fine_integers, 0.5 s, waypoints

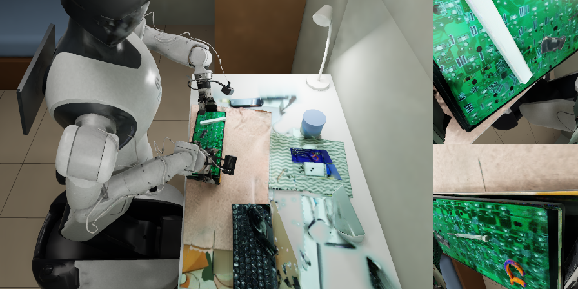R 287 52 37, 40 45 -80, -21 -80 -56, 120. L 258 325 41, 12 -68 -72, -27 -72 63, 120. Camera 290 -731 1116, 1 64 -77, 100 0 1
28707,5176,3652,-25167,4278,-4531,12020,25844,32498,4086,23824,-2756,2743,12020

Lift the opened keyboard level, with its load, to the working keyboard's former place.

28421,6432,4975,-25119,4239,-4410,12020,25710,31178,5010,23642,-2833,2812,12020
